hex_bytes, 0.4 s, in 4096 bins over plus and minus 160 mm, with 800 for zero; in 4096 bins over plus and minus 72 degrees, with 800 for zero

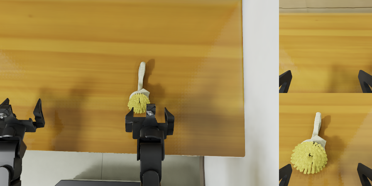R 30 931 184, 0 58 81, 100 1 -1, 99. L -371 925 212, 1 37 93, 100 1 -1, 99. Camera 1019, 0 97 25, 100 0 0

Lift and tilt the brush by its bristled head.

78A72C7FB7F078F81C02080080080080080080001E
